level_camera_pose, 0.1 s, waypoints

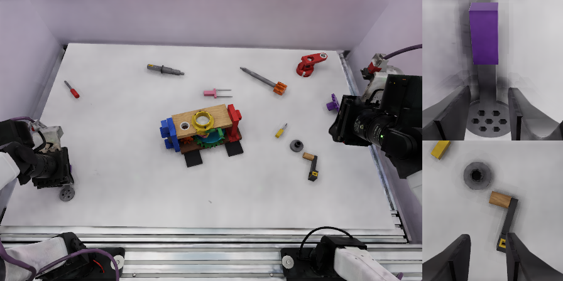R 323 488 287, 5 71 70, 100 0 -7, 25. L -401 683 213, -7 95 30, 98 1 21, 28. Camera 704, 3 89 46, 100 -3 0
R581622322505571570600500493025 L400671303493595530598501521028

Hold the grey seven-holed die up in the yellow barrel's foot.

R581622322505571570600500492025 L399671304493595530598501522028
